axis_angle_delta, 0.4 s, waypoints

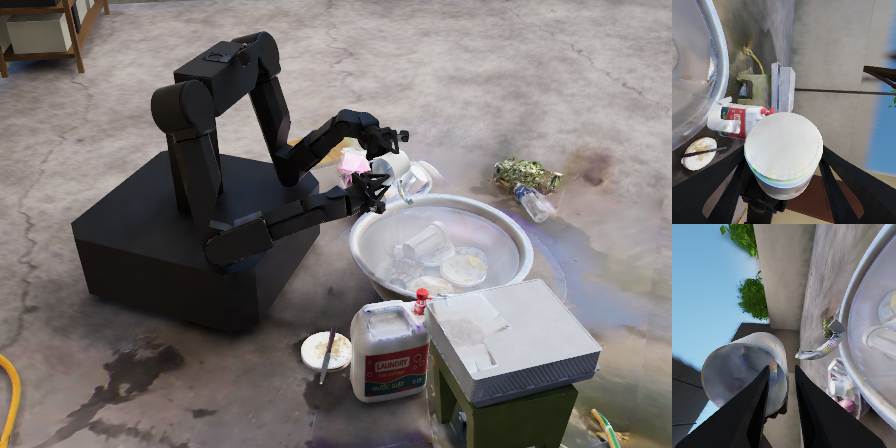R 470 34 417, 59 80 10, 9 7 -99, 28. L 477 78 456, 72 -65 -23, 16 -16 97, 75. Camera 871 -1465 1331, -28 78 -56, 94 34 0

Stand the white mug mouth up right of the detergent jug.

right position: 0.0 0.0 0.0; rotation: -0.51 -0.84 -0.17 0.2; gripper: 0.0
left position: 0.0 0.0 0.0; rotation: 0.48 0.80 0.36 0.4; gripper: 3.5
